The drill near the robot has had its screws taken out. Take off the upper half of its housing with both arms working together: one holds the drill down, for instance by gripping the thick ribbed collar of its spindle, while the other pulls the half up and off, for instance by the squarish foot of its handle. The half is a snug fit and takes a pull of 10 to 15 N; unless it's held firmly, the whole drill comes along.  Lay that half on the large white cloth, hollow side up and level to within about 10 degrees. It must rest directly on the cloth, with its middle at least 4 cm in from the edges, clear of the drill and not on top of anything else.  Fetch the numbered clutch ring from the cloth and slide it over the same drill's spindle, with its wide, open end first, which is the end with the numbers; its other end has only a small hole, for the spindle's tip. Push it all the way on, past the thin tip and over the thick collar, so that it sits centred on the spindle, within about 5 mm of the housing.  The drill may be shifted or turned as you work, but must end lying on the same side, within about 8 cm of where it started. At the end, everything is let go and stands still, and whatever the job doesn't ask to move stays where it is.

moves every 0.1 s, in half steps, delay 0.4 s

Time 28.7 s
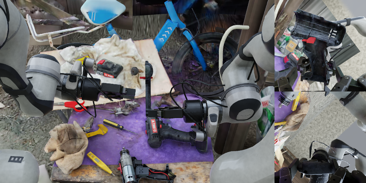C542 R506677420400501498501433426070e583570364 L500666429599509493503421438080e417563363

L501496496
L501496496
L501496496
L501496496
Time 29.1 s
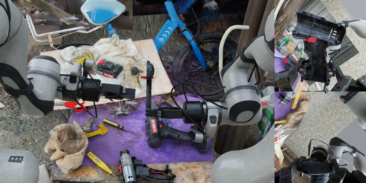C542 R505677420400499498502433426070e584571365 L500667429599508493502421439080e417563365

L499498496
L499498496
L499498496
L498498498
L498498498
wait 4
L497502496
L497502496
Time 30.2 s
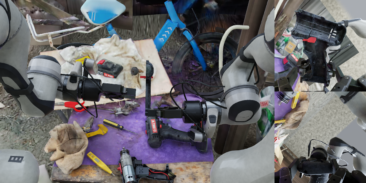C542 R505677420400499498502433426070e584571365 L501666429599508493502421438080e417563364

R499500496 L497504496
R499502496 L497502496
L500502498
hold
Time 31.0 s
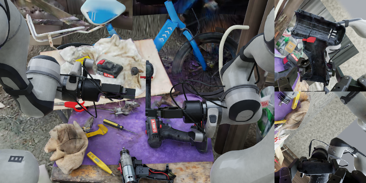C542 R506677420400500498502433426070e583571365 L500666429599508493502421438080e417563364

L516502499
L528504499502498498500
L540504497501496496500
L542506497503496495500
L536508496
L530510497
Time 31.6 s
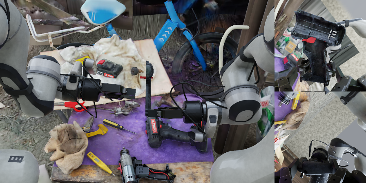C542 R506677420400500498502433426070e583571365 L501666429599508494503421439080e417563363

L526510500
L524510500
L524510500
L524510500
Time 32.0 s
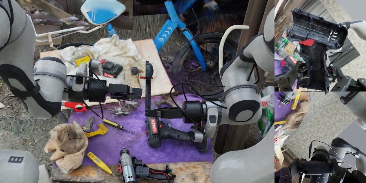C542 R506677420400500498502433426070e583571365 L507666428600507496503421439080e419563363

L525510502
L521510503504502497490
L519510505504502497490
L515510506504502497475
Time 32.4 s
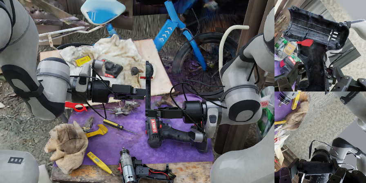C542 R506677420400500498502433426070e583571365 L509666428600507496503421439080e419563363

L513510508504500497484
L511510508504500497485
L511508506
L511508506
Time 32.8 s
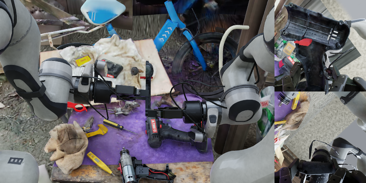C542 R506677420400500498502433426070e583571365 L510666427600507495503421439070e420563363

L509508507
L507506507
L504504510
L500502510
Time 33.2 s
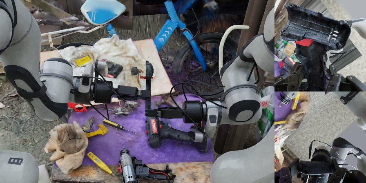C542 R506677420400500498502433426070e583571365 L511666427600507496503421438055e420563363

L497500507
L496498503500500500491
L496496499500500500491
L496496499500500500492
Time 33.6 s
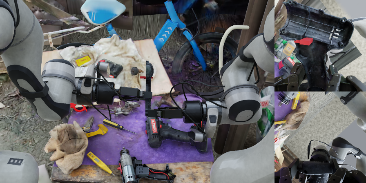C542 R506677420400500498502433426070e583571365 L512667428600506495502422438055e420564365

R497496494 L496498499
R497496494 L496498499
R497496494 L496498499
R497496494 L496498499
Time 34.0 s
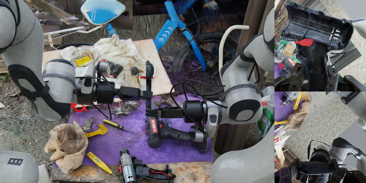C542 R506678420400501498501433426070e583571365 L512667429600506496502422438048e420564366

R497496494 L496498499
R497496494 L496498499
R497496494 L496498499
R497496494 L496498499500500500460
R497496494 L496498499500500500460
R497496494 L496498499500500500460
R497496494 L496498499
R497496494 L496498499
R497496494 L496498499
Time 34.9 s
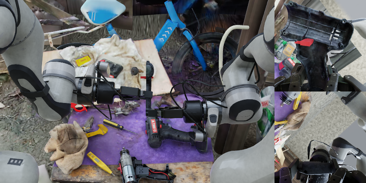C542 R506678420400501498501433426070e583571365 L512667429600506496502422438048e420564366

R497496494 L496498499
R497496494 L496498499
R497496494 L496498499
R497496494 L496498499
R497496494 L496498499
R497496494 L496498499
R497496494 L496498499
R497496494 L496498499
R497496494 L496498499
R497496494 L496498499
R497496494 L496498499
R497496494500500502519 L496498499
R497496494500500502519 L496498499
R497496496500500502519 L498498498
R497500496500500502513
R502508502 L503498493
R505510503 L503498491
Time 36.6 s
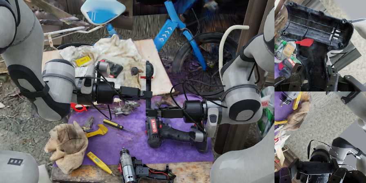C542 R506677420400500498501433426075e583571365 L512667429600506496502421438048e420564366

R505510503 L503498491
R505510503 L503498491
R505510503 L503498491
R505508503 L503498491
R503506504 L503498491
R517504505 L489498494
R531502505 L475496496
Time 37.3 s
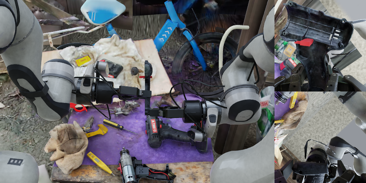C542 R505676419400499497503433426088e583571365 L511668429600506496502421438048e420564366

R543502505506496485500 L457496507496498513490
R553502501512488472500 L441494522492492526490
R555498503518484459500 L424494543488486538490
R551492504521480452500 L416494554487484547490
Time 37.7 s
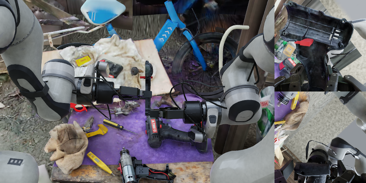C542 R507678419400500498501433426088e583570364 L511668428600506495502422438048e419564365

R544490499518480450500 L412496559487484545490
R536494494515482453500 L409500562489484542490
R525498492509484458500 L416506558489486534490
R518506485508486460500 L419514564489486530490
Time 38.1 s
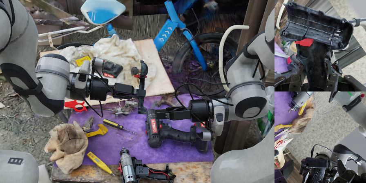C542 R513680420401513493497439421088e581568360 L503668433598520498515420441048e419562359

R515512477508486462500 L420518570488486528490
R516518473508486462500 L419520576488488528490
R512512476503490471500 L440514565491490520490
R512514474505492471500 L440516569491490520490
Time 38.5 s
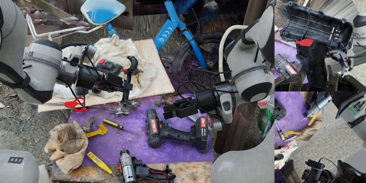C542 R518679420406533488492448415088e574563351 L491669439592540503535423446048e419560350

R514518471505490469500 L437522571491490520490
R515524469506488465500 L425530577490490524490
R512516474505490471500 L440526569491492518490
R510516472507492470500 L439532575488490516490
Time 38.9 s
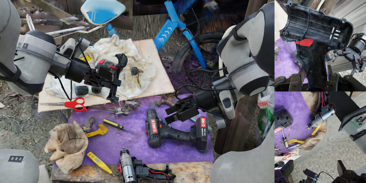C542 R520682417412546486490453412088e569561346 L481671446586551505546427450048e418560350

R511518470507490468500 L436538577489490518490
R515524465508490464500 L427544585487490522490
R510516472507492470500 L441538574490492516490
R508516472507492470500 L442540578488490516490
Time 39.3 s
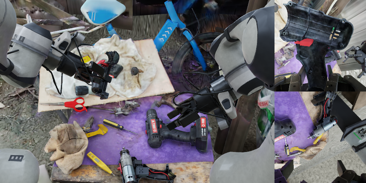C542 R522686414419557484489459410088e564560341 L472672452579560507556431454048e417560351

R509518470509490468500 L438544579489490518490
R511522468508488464500 L427548585488488524490
R508516472507492470500 L441542574491490518490
R504514473509492468500 L440544579489490520490
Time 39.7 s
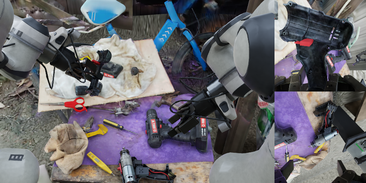C542 R524691410429569484488466407088e559559335 L462676460571570508566437459048e416561356

R504516473511490466500 L436550579487488522490
R504518473510490464500 L432552582488488526490
R503522469512488460500 L429556589486486529490
R503524467513488457500 L430560591487486533490
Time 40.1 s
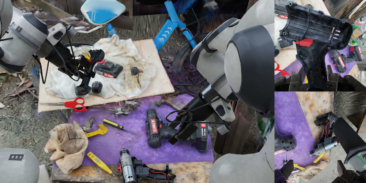C542 R524694407438577484489471405088e555559330 L455679467564577508573443463048e415562360

R503518471512490462500 L443556582488486528490
R505518471514490461500 L445560584488486528490
R505520471516490459500 L443564584489486530490
R506518475514490463500 L446562578488488528490
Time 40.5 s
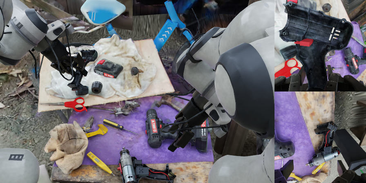C542 R524699403452586486491479403088e550560324 L444683474550586506583454470048e413564366

R503522471514490459500 L443566582489486530490
R503524471515488457500 L439572585487486534490
R502518477514490463500 L448566575489488530490
R499522472516488461500 L451574573487486533490
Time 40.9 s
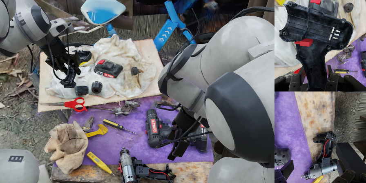C542 R525704399468594489494487401088e545562317 L436688482536593505591466476048e413568374

R501526469520488458500 L450582569486486537490
R500518478515490467500 L455590558484484541490
R500506486511494478500 L464592551484484541490
R500494498506498489500 L476578540487488531490
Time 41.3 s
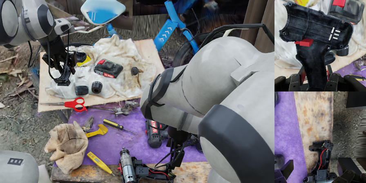C542 R525710394488599495500494400088e541564310 L428695491519598502597482483048e415573383

R499488508505502493500 L485574531491492520490
R497488507503502495500 L484566525494496511490
R495490507 L481562517495496507490
R493490505e488510478 L479558518497496507490
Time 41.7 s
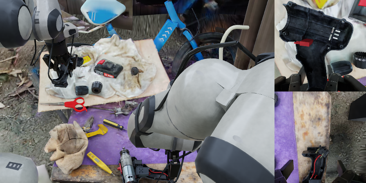C542 R526713391498600498504498400088e539565307 L424702495503600498599497490048e417578389

R490492504e488512478 L481550517497498507490
R490494502 L485548521499498506490
R491496497 L485548521
R493498497 L487548522
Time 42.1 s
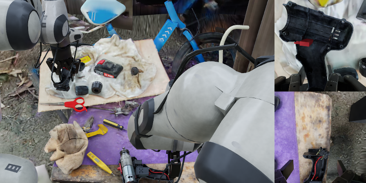C542 R527712392500600499503499400088e538566306 L424708495500600495600499491048e419582393

R495500497 L487550520
R496502499 L487548520
R496502499 L487548520
R496502501e489504498 L487542520
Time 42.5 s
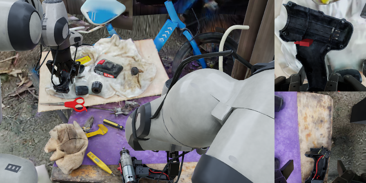C542 R526711392502600501503501400088e537567303 L424710495500600495600499491048e419583394

Re489504498 L487538520
L487534520
R503500506 L487532520
R503500504 L489532518
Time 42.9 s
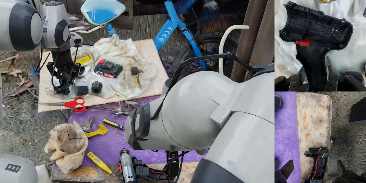C542 R525711391501600500502500400088e537567303 L424713495500600495600499491048e420584396

L492526513
L497518507
L498510502
L499510496
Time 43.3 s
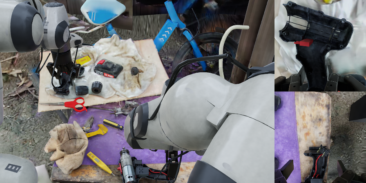C542 R525711392500600500502500400088e536568303 L423715497499600495600501491048e420585397

L499510494
L499508494
R502508500 L499508494498500500514
R504516499 L499508494498500500513
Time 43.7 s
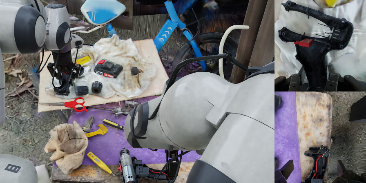C542 R525712392500600500503500400088e536568303 L423716499498600496600502492048e420587398

R504526499 L499506494498500500521
R504532501502498500500 L499504494498500500516
R502538500 L500482498500500500508
R495542497 L500460500
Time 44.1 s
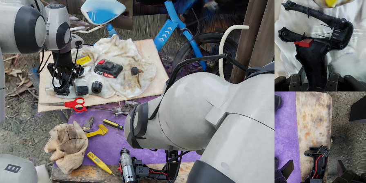C542 R525712391500600500503499400088e535568303 L423716499498600496600502492052e420587398

R493546493497498507500e518472598 L504442499508500499500
R490546491495500509500e524472608 L507430493512500498500
R487542492495500509500 L519426481520498497500
R483534495497500509500 L531426467528498495500
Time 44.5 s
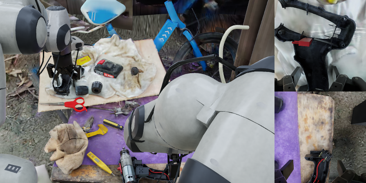C542 R527715393504600502504502400088e533568306 L422717499498600495600502492068e420588399

R475526496498500511500 L544438448532498495500
R471518499498500511500 L552448435532498495500
R471512499500500510500e526486550 L565456425532498495500
R472506501500498510500e522488537 L572462419532498497500
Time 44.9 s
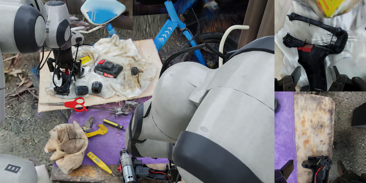C542 R530720392505600501504501400088e532567314 L424711503498600504600502492068e421585396

R474504502502498510500 L580466418530498497500
R474502502501498508500 L578470418526498496500
R476500502501500508500 L567472424522498496500
R478500500499500508500 L551472431518498497500
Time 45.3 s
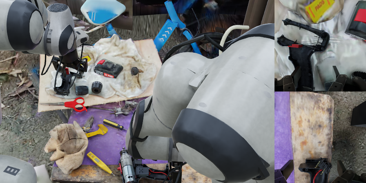C542 R529723391504600500503499400088e533566319 L434707500500598521600501493068e423578388

R481502497499500508500 L539474439514498498500
R485502494497500507500e508496509 L530474446512498496500
R493502495e498500500 L522476452510498496500
L515476455508498497500
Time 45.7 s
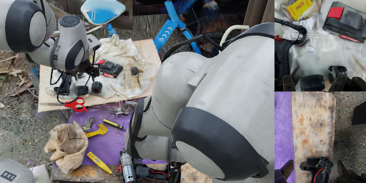C542 R528722392503600501504501400088e533565321 L447706494501594533600501494068e428574383

L511476456506498497500
L509476458506498497500
L507476458505500495500
L507478458505500495500
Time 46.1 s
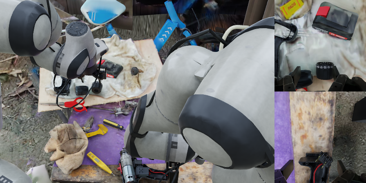C542 R526723392499600500504500400088e535565323 L453705491501592539600502494068e431573380

R504498501e476512476 L505478459503498495500
R507498503e476512476 L500478462
R509498507503500495500 L498478464
R509498507505500493500 L495478466
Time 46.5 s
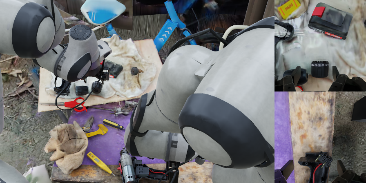C542 R525723391499600499504499400088e535565323 L456705489501591541600501494068e433573379

R509498505503500495500 L491478467
R505500503 L491480467
L491480467
L493480469
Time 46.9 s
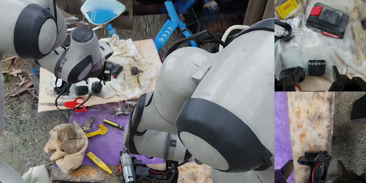C542 R525723391499600499504499400088e534565321 L457705489501591542600501494068e433573378

R496500499 L494484475
R496500499 L497488482
L499496492
hold
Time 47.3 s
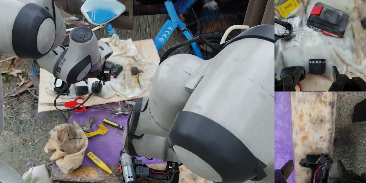C542 R526723392501600501505501400088e532566319 L456704487502591542600501495068e433571377

L501506506
L501506508
L501506508
R497500496 L501506508
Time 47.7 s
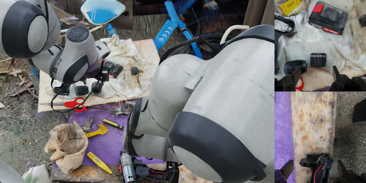C542 R526723392501600501505501400088e532566319 L456702484503591542600499495068e431569374

L501506508
L501506508
L501506508
R497500496 L501506508
R497500496 L501504508
R495502497 L502504510
R495502497 L502502510
R497502496 L501500506
hold
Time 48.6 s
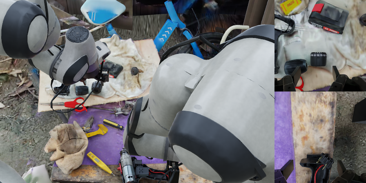C542 R527723392500600500504500400088e532566319 L456702484502591542600500495068e431570374

hold
hold
hold
hold
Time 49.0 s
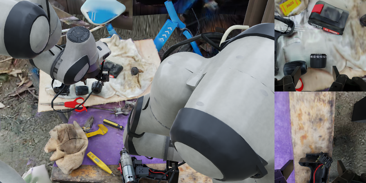C542 R526723391499600499504499400088e532566320 L456703485502591542600500495068e431570375

R503504504 L502508514500502500494
R502508502 L505520530500504500494
R502512500 L508528537500504500488
R502516500 L512536537500506500494
R502516500e482508513 L519536527500506500494
R500514502e481508509 L523532517
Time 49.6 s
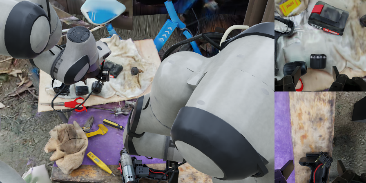C542 R526723392500600500504500400088e532566321 L456703486502591542600500495063e432571376

R499510504 L528526508
R499506508 L531520503
R501504508 L528522499
R503502508 L524526500
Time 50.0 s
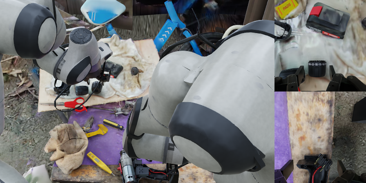C542 R526725391500600500502500400088e532566322 L457707490502590543600501493056e434574380

R503502508 L516526499
R503502508e480512487 L512530498
R503502508e477512485 L508530499
R505500507 L506526501
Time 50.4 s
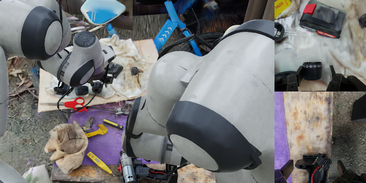C542 R526726391500600500502500400088e531567323 L460710490503590543600501491057e436576382

R507500507 L505520503
R507500505 L505514503
R507502503 L505510503
R504500501499500496489 L504506501
